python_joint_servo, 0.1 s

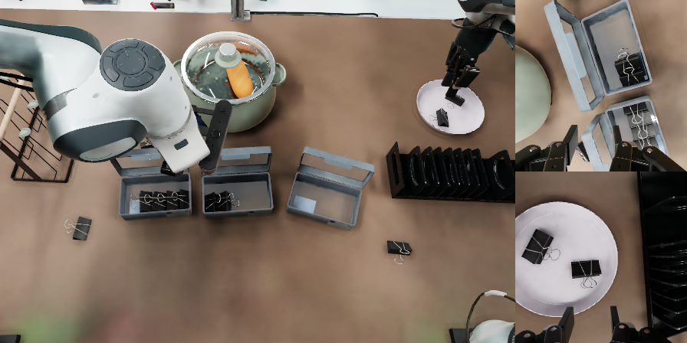R joints 6 34 -7 -92 6 110 93, 610 -524 116, -29 4 -96, -95 12 30, 43. L joints -19 6 -32 -132 22 146 38, 378 110 186, 23 -5 -97, -94 25 -23, 42. Camera -8 2 863, 45 -4 -89, -2 -100 4
right.servo_j([0.107, 0.599, -0.130, -1.608, 0.110, 1.921, 1.615])
right.gripper.move(0.043)
left.servo_j([-0.333, 0.102, -0.562, -2.300, 0.377, 2.545, 0.657])
left.gripper.move(0.042)

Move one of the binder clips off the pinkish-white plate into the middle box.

right.servo_j([0.107, 0.599, -0.130, -1.608, 0.111, 1.921, 1.615])
right.gripper.move(0.042)
left.servo_j([-0.270, 0.069, -0.560, -2.325, 0.277, 2.572, 0.911])
